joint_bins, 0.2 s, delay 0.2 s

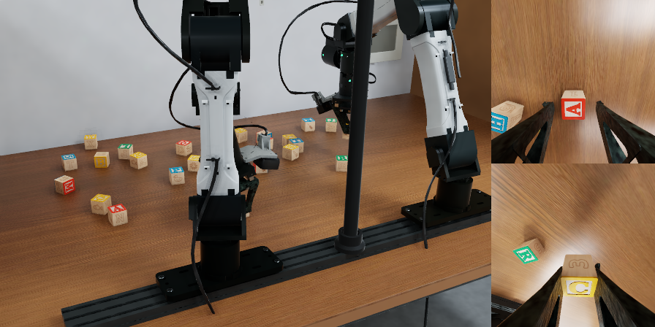R joints -2 116 88 -63 0 -43, 373 -265 77, -2 0 -100, 65 -76 -1, 29. L joints -24 85 40 -37 13 65, 208 115 32, 2 -25 -97, -100 -1 -1, 59. Camera -704 541 548, 83 -40 -39, -44 -90 0

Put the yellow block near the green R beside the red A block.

158 125 126 127 128 177 45 125 116 127 120 124 124 152
